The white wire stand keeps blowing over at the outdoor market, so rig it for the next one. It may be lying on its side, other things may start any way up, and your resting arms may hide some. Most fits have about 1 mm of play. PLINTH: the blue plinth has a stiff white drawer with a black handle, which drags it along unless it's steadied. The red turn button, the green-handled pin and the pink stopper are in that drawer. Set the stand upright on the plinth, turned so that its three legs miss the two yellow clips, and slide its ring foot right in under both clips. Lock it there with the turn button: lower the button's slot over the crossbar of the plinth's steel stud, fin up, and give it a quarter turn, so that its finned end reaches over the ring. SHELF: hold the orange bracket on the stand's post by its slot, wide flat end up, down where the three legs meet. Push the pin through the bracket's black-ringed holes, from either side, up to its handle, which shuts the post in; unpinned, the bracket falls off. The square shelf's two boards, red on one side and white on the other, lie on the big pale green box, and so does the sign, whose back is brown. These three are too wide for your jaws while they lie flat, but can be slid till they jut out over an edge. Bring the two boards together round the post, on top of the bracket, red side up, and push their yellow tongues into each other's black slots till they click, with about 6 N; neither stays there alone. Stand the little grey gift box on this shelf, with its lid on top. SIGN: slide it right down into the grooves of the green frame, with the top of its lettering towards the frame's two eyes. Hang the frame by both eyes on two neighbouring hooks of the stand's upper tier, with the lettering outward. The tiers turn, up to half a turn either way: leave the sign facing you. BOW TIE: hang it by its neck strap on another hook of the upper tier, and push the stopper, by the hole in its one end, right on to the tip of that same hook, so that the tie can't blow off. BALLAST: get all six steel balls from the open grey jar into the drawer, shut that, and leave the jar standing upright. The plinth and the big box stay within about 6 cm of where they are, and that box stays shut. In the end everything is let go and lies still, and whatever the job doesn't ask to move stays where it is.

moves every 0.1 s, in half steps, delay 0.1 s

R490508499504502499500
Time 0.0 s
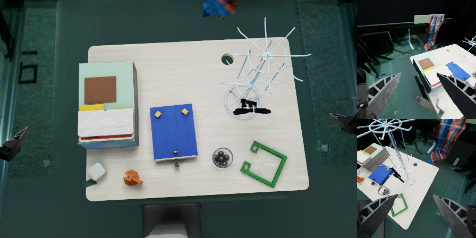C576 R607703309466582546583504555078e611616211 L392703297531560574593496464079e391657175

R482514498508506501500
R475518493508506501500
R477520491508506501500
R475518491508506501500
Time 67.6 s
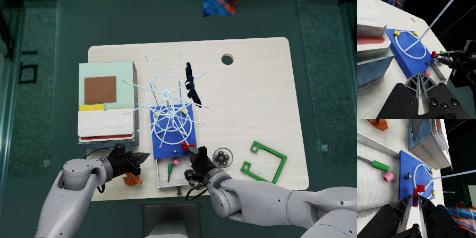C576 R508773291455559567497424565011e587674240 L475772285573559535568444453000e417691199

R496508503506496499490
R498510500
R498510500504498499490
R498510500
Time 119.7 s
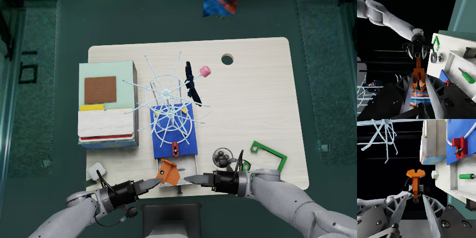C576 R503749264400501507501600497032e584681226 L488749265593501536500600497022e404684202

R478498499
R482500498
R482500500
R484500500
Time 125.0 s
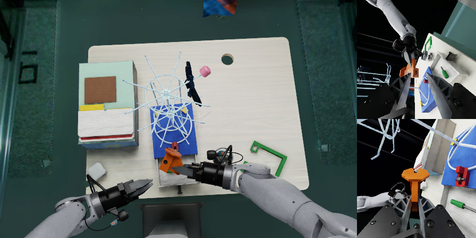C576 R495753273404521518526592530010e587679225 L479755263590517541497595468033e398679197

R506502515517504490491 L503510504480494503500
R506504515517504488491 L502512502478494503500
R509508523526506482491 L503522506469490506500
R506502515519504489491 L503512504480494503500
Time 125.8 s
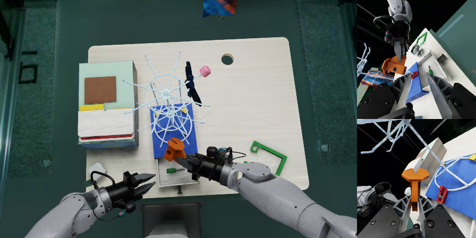C576 R498756282412534533547571553010e590676223 L481762266583539540496575434033e399679195

R509508521524504483491 L503520508471490506500
R506502515517504490491 L504508512480492505500
R506504513517504490491 L504510512480494503500
R507508519524504483491 L504518512471492506500
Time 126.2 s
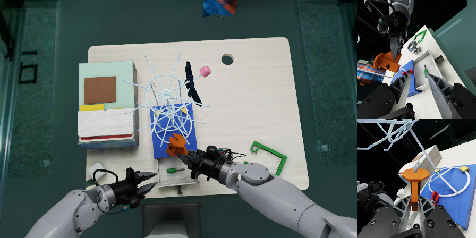C576 R499758285416537540555558560010e590676223 L482766266580548537497563422033e399679195

R504504514517504488491 L504510514480492505500
R502502512515504490491 L506506511484494502500
R504504518521504487491 L503516508476492505500
R502502516519504489491 L504512514478492505500
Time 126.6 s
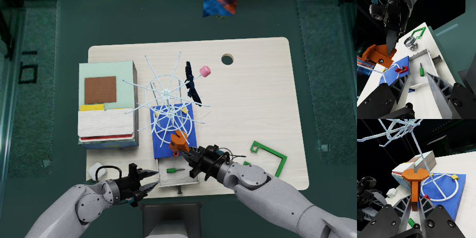C576 R501759290423539550563541566010e590677223 L482770267575559530500546411033e401681197

R502504514515504490491 L504508512480494503500
R504506512515502488491 L501510510482494502500
R504506512515502490491 L502512512482494504500
R502504512513504492491 L501512508484494504500
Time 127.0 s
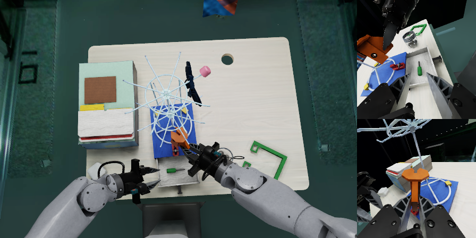C576 R502760293427539556567528569010e589677223 L483772269572565524503532405033e403683200

R502504512511504492491 L501508510486494502500
R501504510511502492491 L499510506486494502500
R503504508511502492491 L499508508488496502500
R501502508509502495491 L499510506488496504500
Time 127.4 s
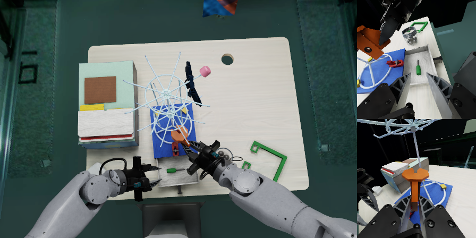C576 R503761295430539560570519569010e588678222 L484774269571567521505524403033e405685202

R501502508509502495491 L499510508488496504500
R503502508509502493491 L501508504488496502500
L499504504494496501500
R501502504504500497491 L499504504494498501500
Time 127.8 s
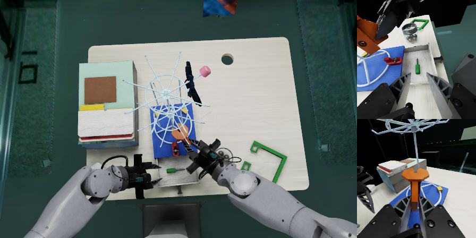C576 R503761297433538564572511569010e587679222 L485775270569570517507516402033e407687204

R501502506507502495491 L499508504490496501500
R501502508509502495491 L499508506488496504500
R499502506509502495491 L501508504488496504500
R503504508509502495491 L501506506490496501500
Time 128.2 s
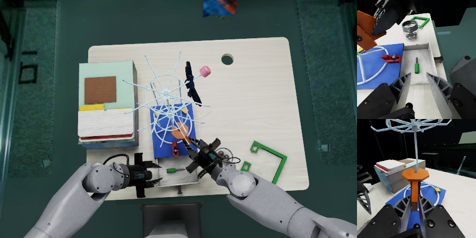C576 R504762298436537567573503568010e586680222 L485777271568573513510509401033e408687206

R501504508509502495491 L501508504490496501500
R503504508507502495491 L499508504490496501500
L501504504
L498502502
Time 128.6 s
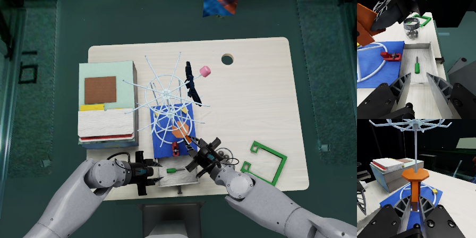C576 R504763300437536569574498568010e585681222 L485778271567574510511503401033e410688207

hold
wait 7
L510516503
L521528505
L529526506502504500500
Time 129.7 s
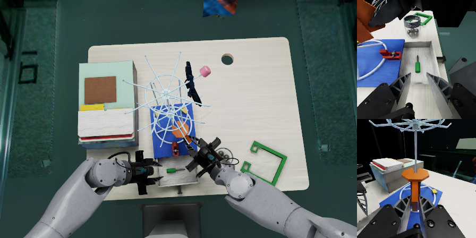C576 R504763300437535569574498568010e584681222 L486780272567574510512502401033e411689208

L525520505
L517514506
L514512502
L514510502
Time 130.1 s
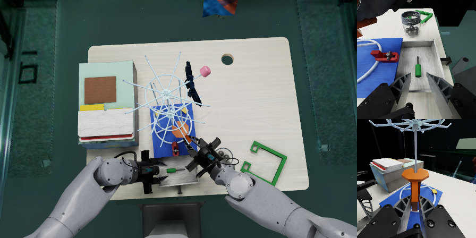C576 R504763300437535569574498568010e584681222 L489785272567574509511503401033e416691211

L514508502
L512506502
L512506502
L512508502
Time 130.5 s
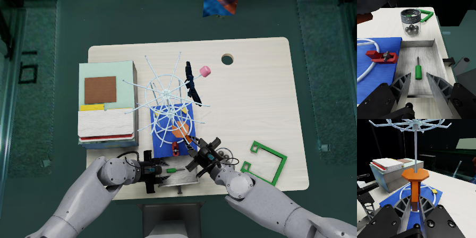C576 R504763300437535569574498568010e584681222 L491786272567574509511503401033e417692212

L512508502
L508504501500500500466
L506500501500500500466
L504498501500502500481
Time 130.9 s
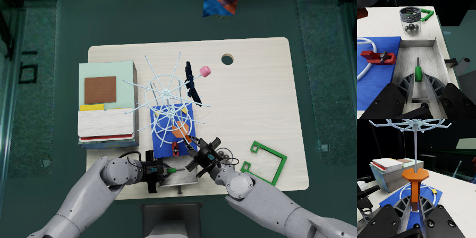C576 R504763300437535569574498568010e584681222 L492787273567574509511502401016e419692213

L504498501502502500486
L504498501502500500486
L504498499500500500486
L504498497
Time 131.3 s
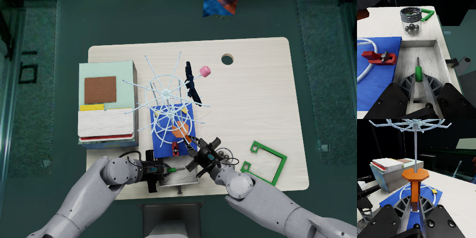C576 R504763300437535569574498568010e584681222 L492787273566574509511503401014e419692213

L504498497
L504498499
L504498499
L504498499
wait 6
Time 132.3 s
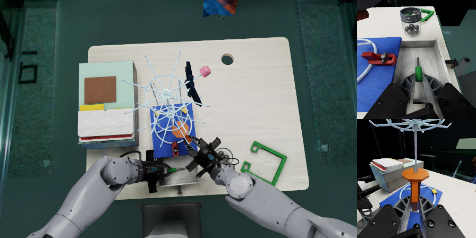C576 R504763300437535569574498568010e584681222 L493787273566574509511502401014e418692213

hold
L498466502
L497434504502498500490
L485434522508488497490
L476448531508478497490
L467458543510470497490
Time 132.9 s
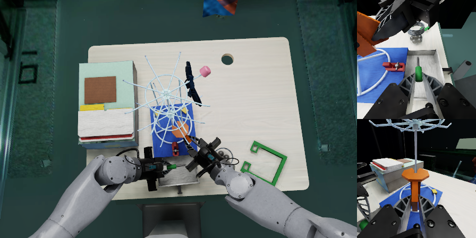C576 R504763300437535569574498568010e584681222 L492776276567573515517505402014e414691208

L466460549513468494490
L466472547512466496490
L470478548512466496490
L485488526506480497490
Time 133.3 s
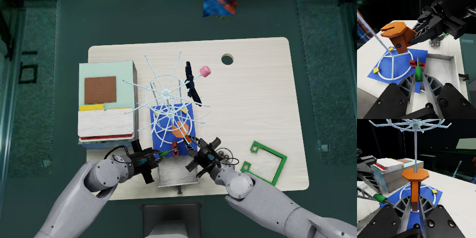C576 R504763300437535569574498568010e584681222 L486768287563569537540513409014e413689201

L487492522506482497490
L484490532508478497490
L486490528508480497490
L490494517504488497490
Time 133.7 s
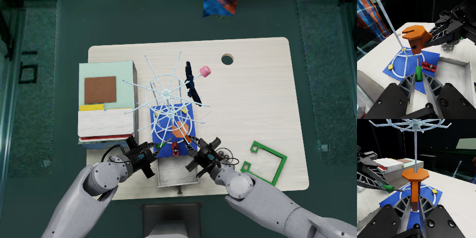C576 R504763300437535569574498568010e584681222 L483766293557565551554517418014e415690198

L492496513504490497490
L488496518504488497490
L490498513504488497490
L489500511504490499490
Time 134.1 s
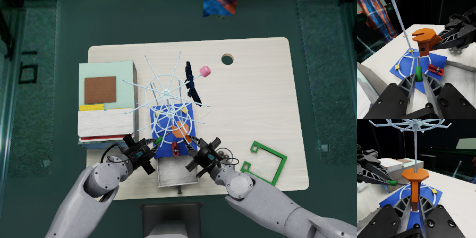C576 R504763300437535569574498568010e584681222 L482765296555562556559518422014e417690196

L491500509502492500490
L491500509502492500490
L491500509502492500490
L493500509502492500490
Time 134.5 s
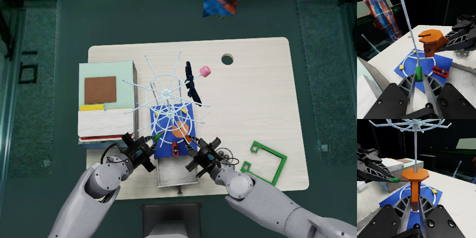C576 R504763300437535569574498568010e584681222 L481764299552561560564519426014e419690195

L493502507
L494504501
L494504499
L494502499
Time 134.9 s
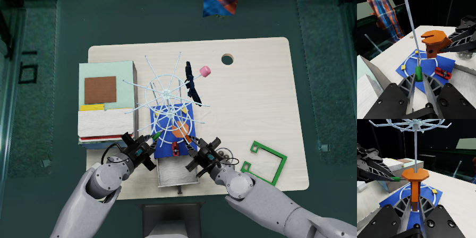C576 R504763300437535569574498568010e584681223 L480764299551560562566519427014e419691195

L494502501
L494502501
L494502501
L494502501
L494502501
L494502501
L496502501
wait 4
R493502505
R489502509
R487502512
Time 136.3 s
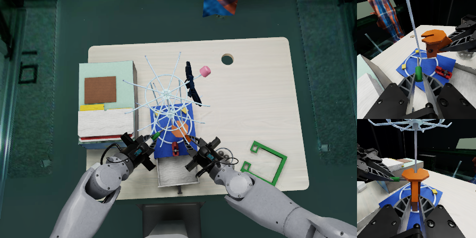C576 R503763301437535570574498567010e584682223 L480764299550560562566519427014e419691195

R491502507
R491502507
R491502509
R491502509
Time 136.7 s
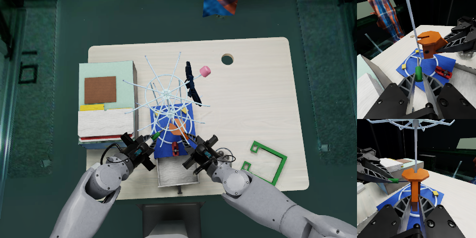C576 R501763302437535570574498567010e582683224 L480764299550560562566519427014e419691195

R493502507
R493502507
R493502507
R493502509
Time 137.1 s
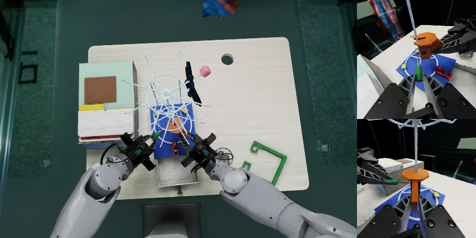C576 R500763304437535570574498568010e581683225 L480764299550560562566519427014e419691195

R493502507
R493500507
R493500507
R493502509
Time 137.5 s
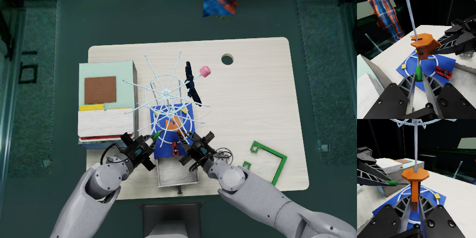C576 R499764305437535570574498568010e580684226 L480764299550560562566519427014e419691195

R493502509
R493500507
R493500507
R497502504
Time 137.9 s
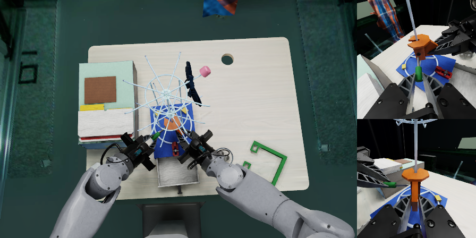C576 R498764306437535570574498568010e579685226 L480764299550560562566519427014e419691195

hold
hold
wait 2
L502498502500498502490
L506496503498496502490
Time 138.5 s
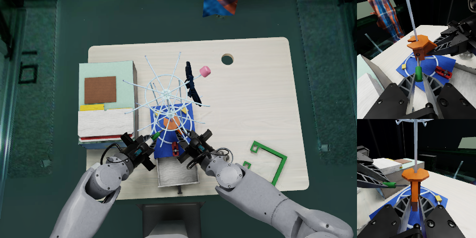C576 R497764307437535569574498568010e578685226 L479764300549561562566520428014e420691195

L513494506
L515496508
L513496510
L513498508
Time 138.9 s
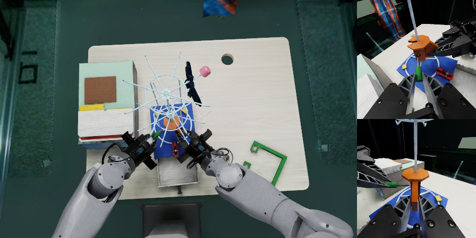C576 R497764307437535569574498568010e578685226 L480764301548561562567520429014e421691195

L515498510
L513498510
L513496510
R496498497 L514496512
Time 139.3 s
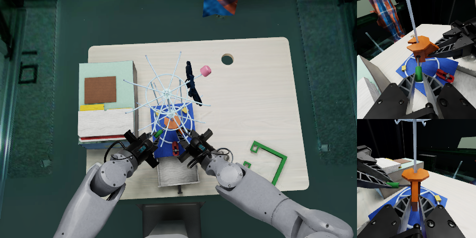C576 R498764307438535570574498567010e578685227 L482764302548562562567520429014e422692197

R496498497 L514496512
L511498509
L511498509
L511500509
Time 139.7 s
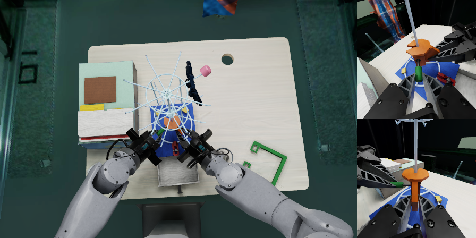C576 R498764307438535570574498567010e578685227 L484764304548561562567520429014e423693198

L511500511
L511500509
L511500509
L511500509
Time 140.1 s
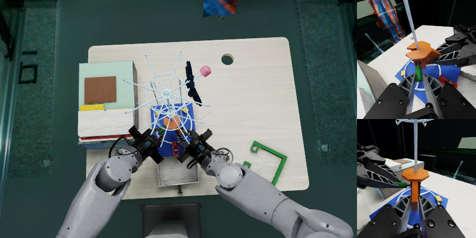C576 R497764307437535570574498567010e578685227 L486763305549561562567520429014e424693200

L511500509
L511500509
L507500505
L504500503
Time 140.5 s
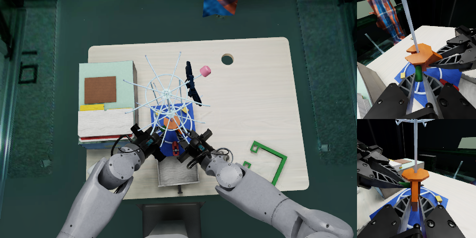C576 R497764307437535570574498567010e578685227 L487763307549561562567520429014e425694201

hold
hold
R500500500500500500514 L502500500500500500514
R500500500500500500510 L502500500500500500510
R502502502500502498506 L502500500500500500507
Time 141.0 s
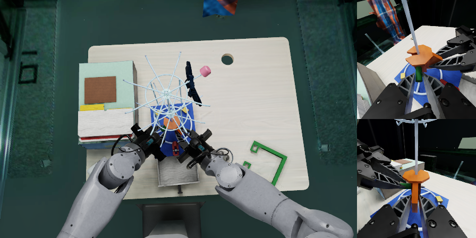C576 R497764307437535569573498568020e578685226 L487763307548561563567520429024e425694201

R504502501
hold
R504502501
R513500494 L497492492
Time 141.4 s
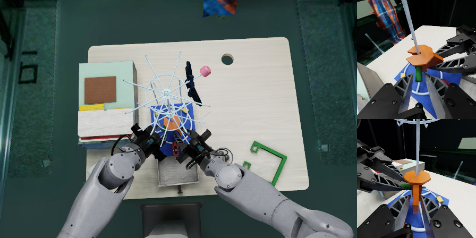C576 R497764307437535570574498568019e579685226 L487763307548561563567520429024e425694201

R521496487 L490486485
R524494483 L486484482
R526492482 L484484482
R526492480 L483484480
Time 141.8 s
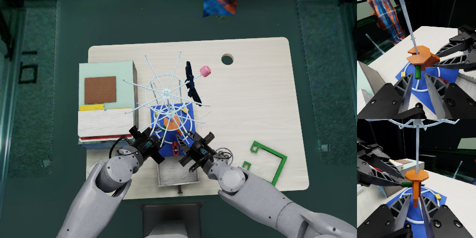C576 R500762303437535570574498567019e582683224 L486761304548561563567520429024e423692198

R526492480 L483484480
R520494485 L486488484
R523498489498500500507 L488494483498502498500
R527500488498500500507 L487498479
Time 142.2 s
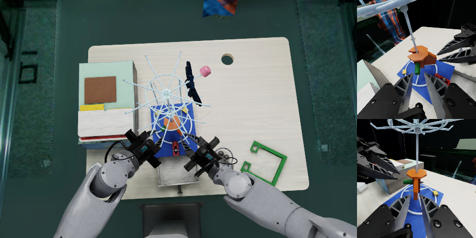C576 R504761299437536569574498568022e586680222 L483758300549561562567519428024e420691194

R531502488 L485498480498504500500
R528502486 L487500478
R528502486498500498500 L485498480498502498500
R530502486 L487500478496502499500
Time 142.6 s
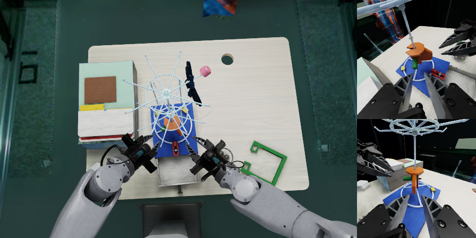C576 R509761296437536569573499568026e588678221 L481759296551562560565517426024e418689192

R523500493 L490498487
R521502491500500498515 L492500483498504498500
R523500491500500500515 L489502475498504498500
R529504488498500498508 L482504474496504499500
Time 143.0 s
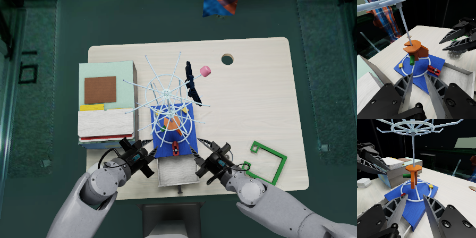C576 R512761294437537568573499568036e591676220 L479759292552563558564516425024e415688190

R531504488 L484502474496504499500
R529502488 L483502476498504498500
R528504486 L486502472496504499500
R529504488 L484504474496504499500
